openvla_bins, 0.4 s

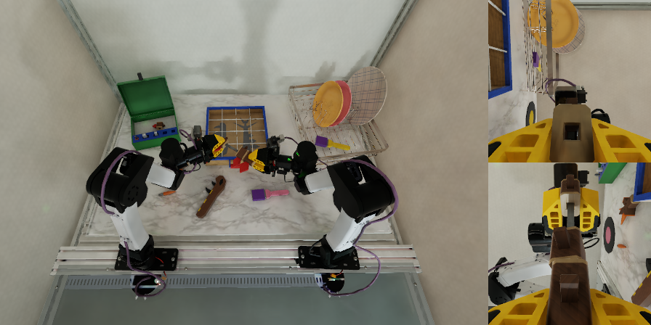R 27 -12 803, -99 -14 9, 0 51 86, 22. L -81 -72 838, 89 -40 22, -1 -50 -86, 22. Camera 854, 2 -51 -86

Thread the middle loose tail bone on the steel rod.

128 128 128 128 128 128 0 144 137 122 131 124 124 0
